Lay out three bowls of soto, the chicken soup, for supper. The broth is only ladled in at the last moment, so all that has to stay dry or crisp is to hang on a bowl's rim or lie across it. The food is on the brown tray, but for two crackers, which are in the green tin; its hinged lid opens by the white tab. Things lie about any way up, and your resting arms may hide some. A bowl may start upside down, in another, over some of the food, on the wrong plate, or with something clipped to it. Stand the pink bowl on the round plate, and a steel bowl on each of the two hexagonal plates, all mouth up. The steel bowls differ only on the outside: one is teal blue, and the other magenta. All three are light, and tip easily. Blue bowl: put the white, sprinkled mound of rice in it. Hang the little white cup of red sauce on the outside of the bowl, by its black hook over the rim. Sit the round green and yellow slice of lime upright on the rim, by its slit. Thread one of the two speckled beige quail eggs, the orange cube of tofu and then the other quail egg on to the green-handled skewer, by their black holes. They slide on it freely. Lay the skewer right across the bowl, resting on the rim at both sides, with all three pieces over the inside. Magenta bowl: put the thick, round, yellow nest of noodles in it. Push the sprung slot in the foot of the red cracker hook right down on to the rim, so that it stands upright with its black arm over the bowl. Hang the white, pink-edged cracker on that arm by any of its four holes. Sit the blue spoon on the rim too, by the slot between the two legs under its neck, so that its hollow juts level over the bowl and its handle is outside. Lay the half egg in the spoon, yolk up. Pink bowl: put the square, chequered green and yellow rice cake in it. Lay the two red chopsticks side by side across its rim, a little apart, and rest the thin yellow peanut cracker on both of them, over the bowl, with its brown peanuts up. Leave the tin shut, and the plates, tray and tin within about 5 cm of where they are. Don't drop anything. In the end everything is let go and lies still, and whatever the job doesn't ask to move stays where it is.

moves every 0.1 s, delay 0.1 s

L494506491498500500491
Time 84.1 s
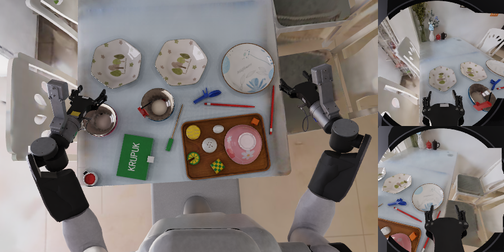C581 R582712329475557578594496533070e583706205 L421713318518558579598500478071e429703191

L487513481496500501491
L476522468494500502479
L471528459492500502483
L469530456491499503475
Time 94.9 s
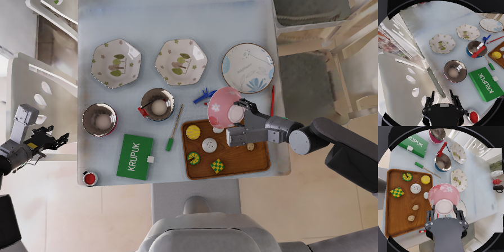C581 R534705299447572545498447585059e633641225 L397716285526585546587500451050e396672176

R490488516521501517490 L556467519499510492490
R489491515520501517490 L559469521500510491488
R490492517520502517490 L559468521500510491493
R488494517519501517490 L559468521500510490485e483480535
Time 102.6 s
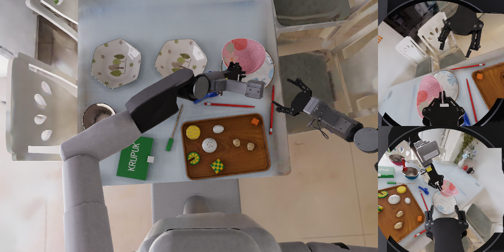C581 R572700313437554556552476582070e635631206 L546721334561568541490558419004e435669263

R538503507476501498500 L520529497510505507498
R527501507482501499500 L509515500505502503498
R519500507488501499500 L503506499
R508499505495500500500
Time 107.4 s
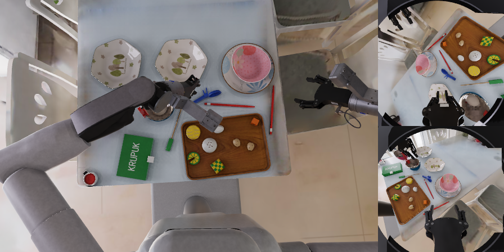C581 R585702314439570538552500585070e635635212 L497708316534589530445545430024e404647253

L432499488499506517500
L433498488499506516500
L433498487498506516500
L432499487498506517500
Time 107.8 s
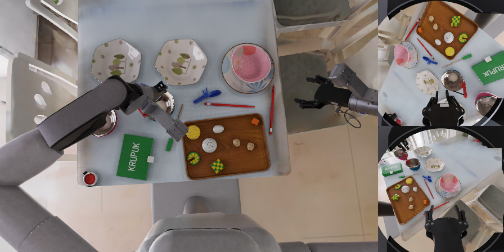C581 R585702314439570538552500585070e635635212 L469708311514596525429528435025e395640244

L433499487499506517500
L434505487499506516500
L436511486498505516500
L451530488498504512500e492495485
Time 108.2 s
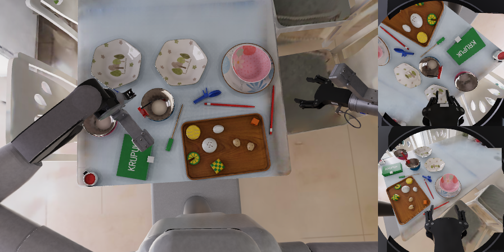C581 R585702314439570538552500585070e635635212 L441710306493597523419507442025e389637235

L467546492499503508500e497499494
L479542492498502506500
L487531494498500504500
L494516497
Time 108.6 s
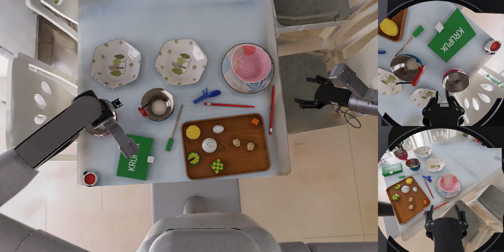C581 R585702314439570538552500585070e635635212 L432724304485596523416500445025e388637232

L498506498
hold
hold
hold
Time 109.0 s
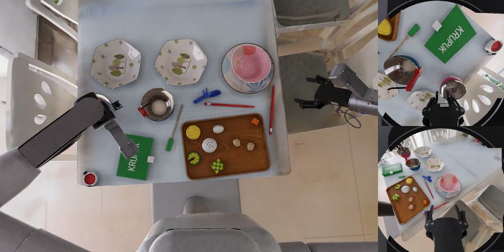C581 R585702314439570538552500585070e635635212 L431726304484596522416499445025e388637233

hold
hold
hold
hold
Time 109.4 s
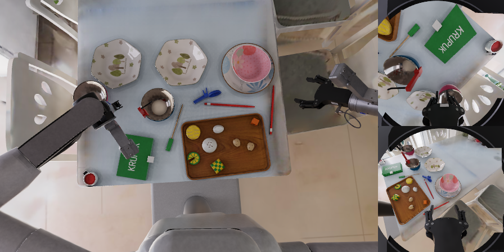C581 R585702314439570538552500585070e635635212 L431726304484596522416499445025e388637232

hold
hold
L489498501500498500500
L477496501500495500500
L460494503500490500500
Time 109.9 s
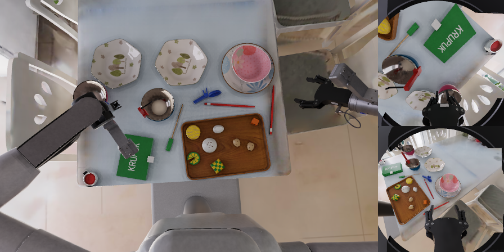C581 R585702314439570538552500585070e635635212 L427726303483596521418499443025e387637230

L450493505500488500500
L448498505500487500500
L451502505501487500500
L463504503501491500500
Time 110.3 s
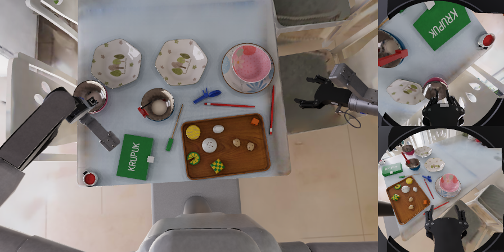C581 R585702314439570538552500585070e635635212 L407725305480596518429499429025e385637225

L474504501500494500500
L488502500
L496501500
hold
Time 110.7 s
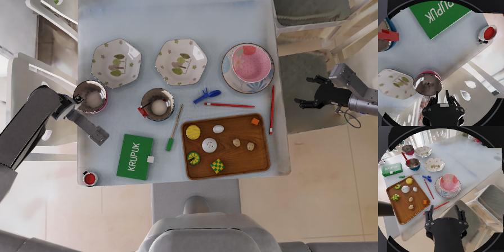C581 R585702314439570538552500585070e635635212 L401726306479596518433499426025e384637223

hold
L498510501
L496521503
L495524503
L496521502
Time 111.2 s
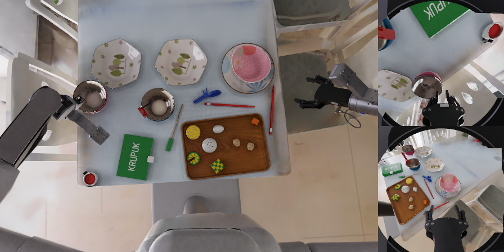C581 R585702314439570538552500585070e635635212 L400732307479596518433499426025e385638225

L497515502
L497511501
L498508501
L498506501
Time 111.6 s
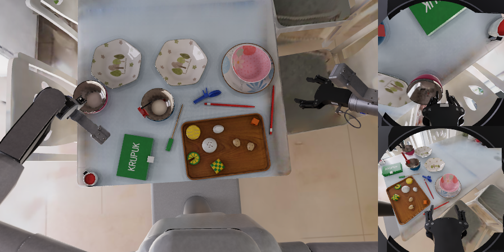C581 R585702314439570538552500585070e635635212 L398737308479596517433499426025e386639227

L499505501500500500485
L499505501500500500485
L500503500500500500481
L500501500500500500489
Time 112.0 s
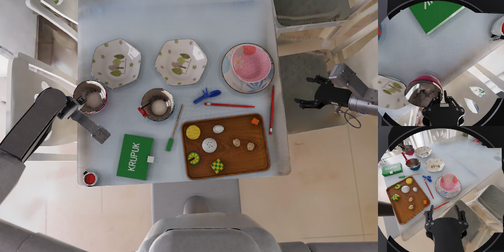C581 R585702314439570538552500585070e635635212 L398739308479596517433499426006e386640228

L500500500500500500495
hold
hold
hold
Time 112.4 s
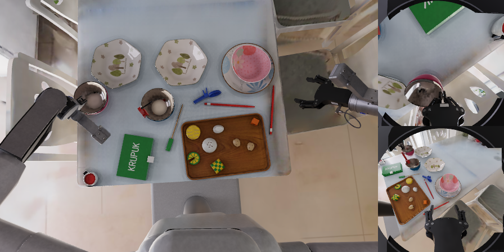C581 R585702314439570538552500585070e635635212 L398739308479596517433499426006e386639228

L500487501
L501473501
L510461517
L518457533
L529471551
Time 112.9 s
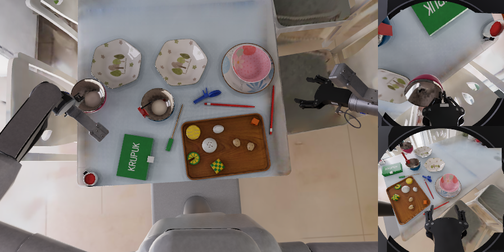C581 R585702314439570538552500585070e635635212 L401728312479597516434498425006e388638232

L534487560
L536498559
L534502556
L525507541
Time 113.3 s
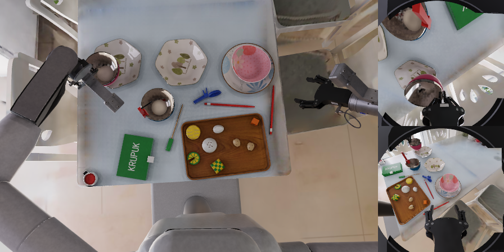C581 R585702314439570538552500585070e635635212 L414725335479596517433499425006e399638249

L517510528
L507507512e514498513
L503502504e505494505
L498498502
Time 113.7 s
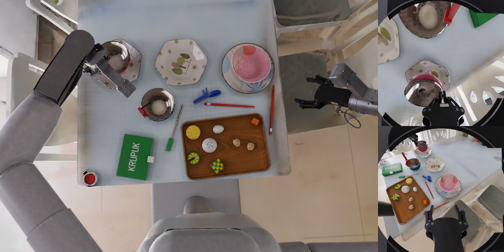C581 R585702314439570538552500585070e635635212 L419728342479596517433499426006e407639257

L498497502
L500498501
L500498501
L500498501
L501498501
L501498501
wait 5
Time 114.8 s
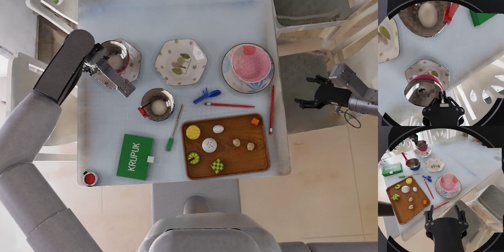C581 R585702314439570538552500585070e635635212 L419728342479596517433499426006e408639258

hold
L499507503501500501496
L498515506502500502496
L498522503
L499524499
L499518499
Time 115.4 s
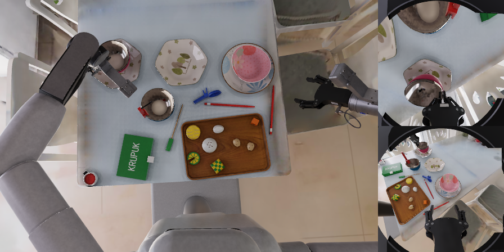C581 R585702314439570538552500585070e635635212 L418734344478596520433500426006e409641259

L500512499
L500506499
L500502499
L500501500499500500514e502496502
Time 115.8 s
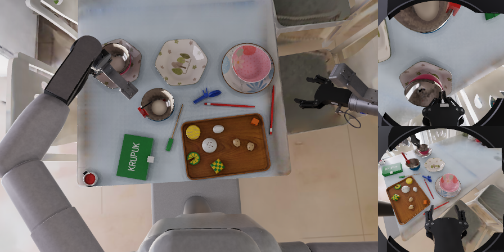C581 R585702314439570538552500585070e635635212 L418737344478596519433499425006e410643259

L500501500499500500514
L499500501500500501511
hold
hold
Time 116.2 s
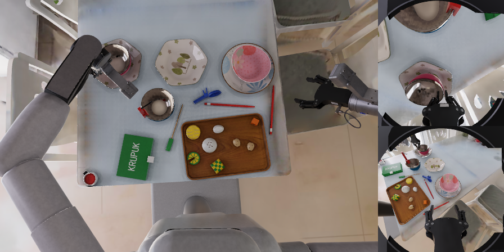C581 R585702314439570538552500585070e635635212 L418737344478596518434499425018e410642260

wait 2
R489505490500494498500 L501492499
R478510479500487496500 L503483498
R462515465500478495488 L503475498
R453520456499473494488 L504472498
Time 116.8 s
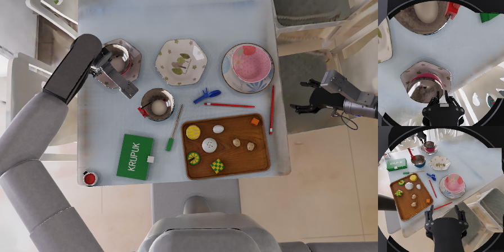C581 R578705307438573528536496593066e635636213 L419732343477596518434498425018e409639259

R448523452499472495482 L505464498
R448524453499472495488 L506458497
R449528452499471494493 L505463499
R449529453499471494500 L504472500e497478496
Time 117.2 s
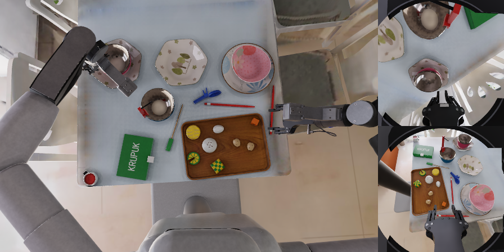C581 R558715288439580502496495600049e634640219 L420718341477596518434498425018e407633257

R450532453499472495500 L502486500e500481499
R450533454499473495500 L498494501
R452533454498474495500
R453532455499474496500e478538535
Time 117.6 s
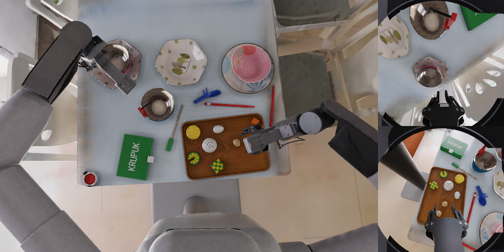C581 R540729271451585480458497591048e629649231 L421714341477596518434498425018e407628256

R464525465499481497500e480531527 Le503490501
R472517473498487499500 Le504488501
R487509487499493499500 L498498500
R495503495
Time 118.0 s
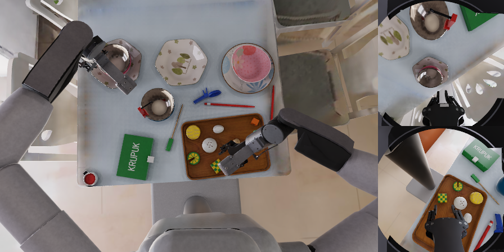C581 R529736260459586470440499580048e624658240 L421714341477596518434499425018e407626257

hold
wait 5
R497510496
R493519493
R491521490
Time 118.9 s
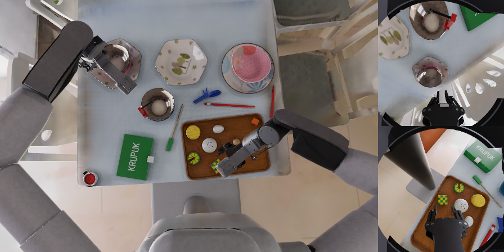C581 R528740259459586470440499580048e622660241 L421714341477596518434499425018e407626257

R491519491
R493514493
R495510495
R496507497
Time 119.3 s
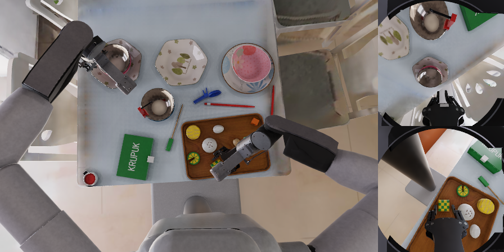C581 R525746257459586470440500580048e620663242 L421714341477596518434499425018e407626257

R497506497
R498503498500499500460
R500501499500499500460e499497504
R500500500500500500463
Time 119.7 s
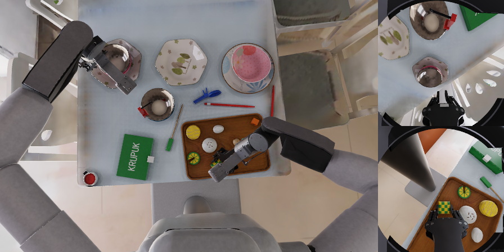C581 R524747256460586470440500580038e619664242 L421714341477596518434499425018e407626257

R500500500500500500463
R500500500500500500463
hold
R501487502
R501474503
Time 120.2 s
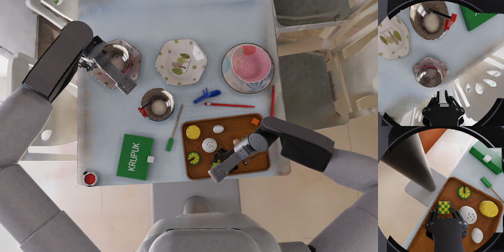C581 R525746256460586469439501580038e620663243 L421714341477596518434499425018e407626257

R506473525501508501490
R512478545502515501490
R519482560502519499490
R520482564501519500490
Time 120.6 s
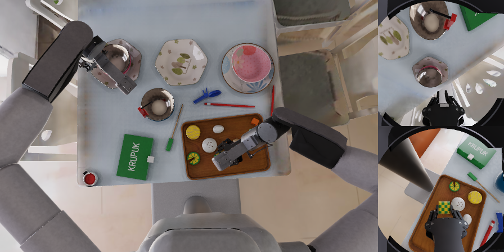C581 R528737269455586476454501589038e622659242 L421714341477596518434499425018e407626257

R521482567501520500490
R521483566502521500490
R521484566502520500490
R521486566501520500490
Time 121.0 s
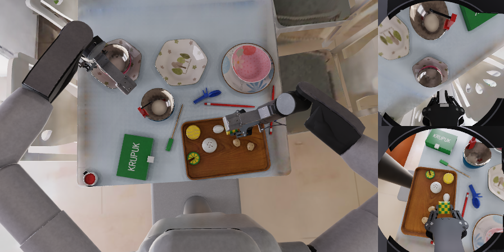C581 R537731295451586490481500598038e622657244 L421714341477596518434499425018e407626257

R519488566501521500490
R519490565501520501490
R519492566501520501490
R520493567501521500490
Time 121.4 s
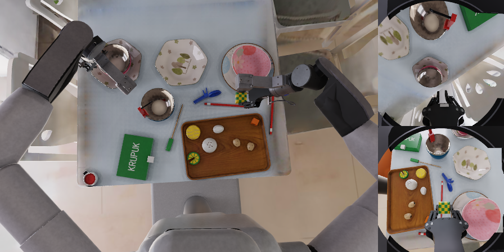C581 R546728321450586505511501599038e618657249 L421714341477596518434499425018e407626257

R517493563501520501490
R516493560501519501490
R512494546501514500490
R508494533501509501490
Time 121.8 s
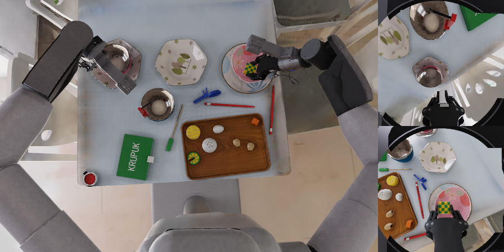C581 R553727344453587518536500593038e611658256 L421714341477596518434499425018e407626257

R503496517501504501490
R501497506
R499497502
R499498502
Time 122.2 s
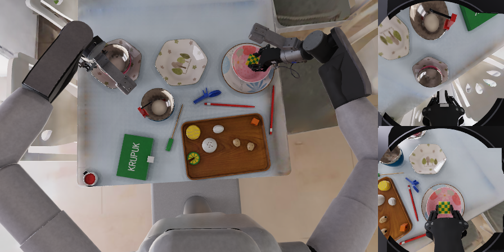C581 R554726348453586520539500592038e608659259 L421714341477596518434499425018e407626257

R499498502
R499497502
R499497502
R499498502
R499498501
R499498501
R500498502
R500498502
R499498501
R499498501
R500498501
R499506502501501501490
R498514503
R498521501
R499522500
R499523500
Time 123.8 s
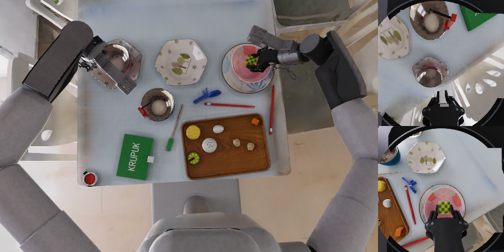C581 R553733349453586521540500592038e607661259 L421714341477596518434499425018e407626257

R499524499
R499523499
R500521499
R500514500
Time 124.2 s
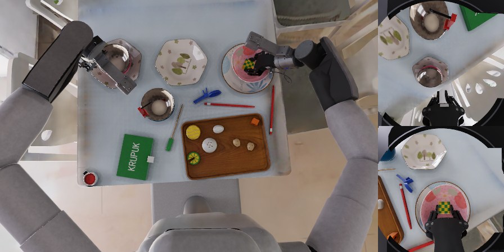C581 R553742349453586521540500592038e605664260 L421714341477596518434499425018e407626257

R500509500
R500504500
hold
R499500500501500501514
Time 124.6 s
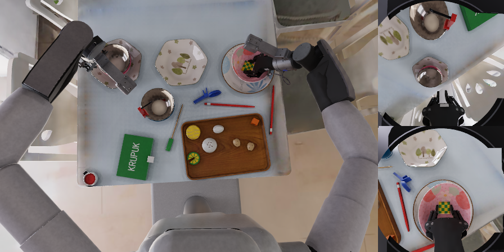C581 R553744349453586521540500592038e604665260 L421714341477596518434499425018e407626257

R500500501501500501505
hold
hold
hold
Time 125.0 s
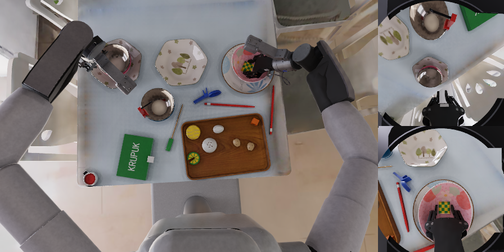C581 R553744348452585521540500592042e604665259 L421714341477596518434499425018e407625257

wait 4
R503492499 L510494494
R505484497 L521487487
R508476497 L537489476500501499507
R509472497 L547493470500501499507
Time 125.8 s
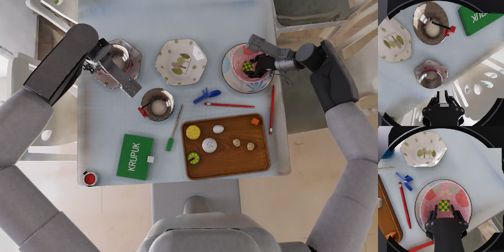C581 R555739347452585521540500592042e607663258 L429711336477596518434499424020e407622256

R511465497 L554498465500502499511e506482500
R513460495 L555498464500502499508e512480504
R511465497 L553498464500502501511
R508473499 L553499464500501501508
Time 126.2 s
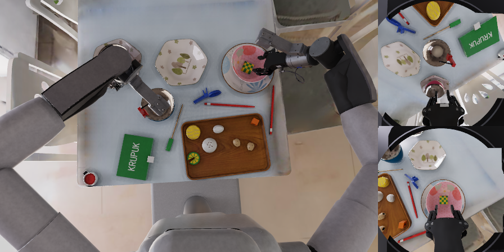C581 R560726345452585521540500592042e612659255 L450711321478596518435500424034e410617257

R503486499 L555500463499502500511
R501494500 L556499464499502499508e528486514
L556500464499502500512e534484515
L553499465500502501508
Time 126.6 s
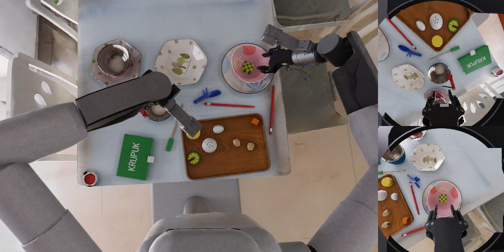C581 R561723345452585521540499592042e614657254 L472711306479596517434499424047e420614262

L554501464500502500516
L556502464500502499512
L550518466499502500507e545503516
L545533470e547513516
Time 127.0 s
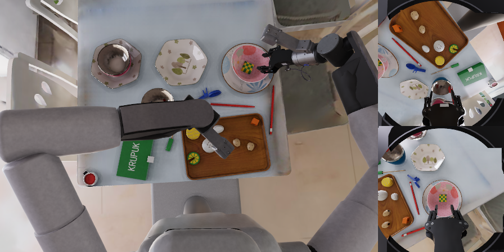C581 R561722345452585521540500592042e614657254 L494713292480596517434500425062e434615268

L528546480
L518554485
L509545490
L506532491
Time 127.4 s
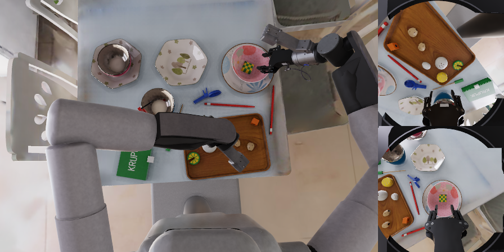C581 R561722345452585521540500592042e614657254 L503731286479596517433499426062e447623273

L503516497
L501506498
hold
hold
